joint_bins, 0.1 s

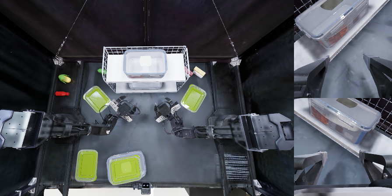R joints 4 18 41 86 -57 -51, 145 -79 51, 81 40 -44, 54 -80 27, 56. L joints -3 16 48 -76 -54 47, 147 88 54, 75 -50 -44, -63 -73 -26, 60. Camera -3 -3 771, 22 0 -97, 0 -100 0

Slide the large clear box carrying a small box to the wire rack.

137 125 129 132 128 128 238 112 122 128 111 123 135 253
